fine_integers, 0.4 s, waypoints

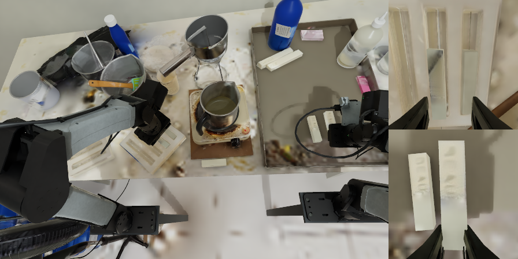R 209 -356 55, 35 -3 -94, -8 -100 0, 22. L 273 208 71, 16 7 -98, 72 -69 7, 45. Camera -8 8 727, 39 10 -92, -5 -99 -14
20900,-35645,5473,30704,-1181,5602,2186,27326,20760,7071,-28698,-12459,-2772,4492

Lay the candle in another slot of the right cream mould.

19072,-22254,13963,33561,-2555,5890,916,24343,15599,16693,-33363,-8147,-2390,4568
